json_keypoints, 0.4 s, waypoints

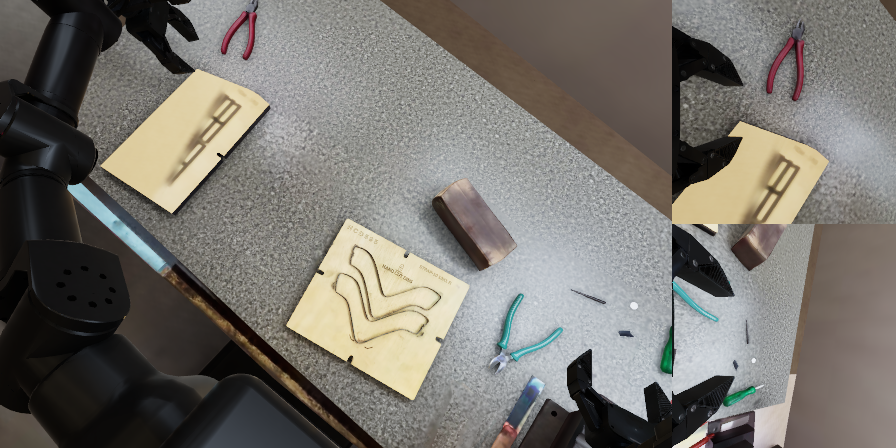R 482 -338 154, 78 21 -59, 28 -96 3, 103. L 401 661 47, 22 -23 -95, -75 -66 -1, 73. Camera 204 34 930, 16 15 -98, 69 -72 0
{"right": {"points": [388.8, -362.7, 225.1, 465.6, -278.9, 152.6, 499.4, -397.1, 156.0]}, "left": {"points": [374.8, 689.0, 161.0, 365.9, 629.8, 47.0, 435.7, 691.9, 47.6]}}

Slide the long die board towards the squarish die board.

{"left": {"points": [323.9, 678.5, 155.5, 268.3, 652.7, 36.4, 385.5, 674.0, 36.6]}}
